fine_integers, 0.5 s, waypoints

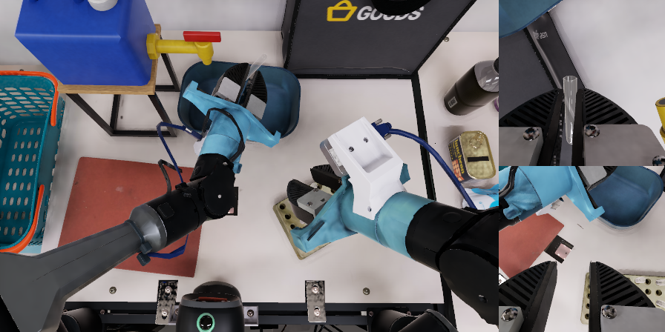R 223 -105 387, 43 46 -78, 54 -82 -19, 29. L 424 -22 325, 94 -23 -26, 33 82 46, 9. Camera 112 -23 849, 28 0 -96, 0 -100 0
22279,-10478,38661,-25746,-6884,-7993,2867,42360,-2172,32528,6632,17166,1760,908

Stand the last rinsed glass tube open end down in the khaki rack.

23630,-7190,41984,-23136,-8352,-9113,3008,40287,-1495,33613,5377,17707,-368,0
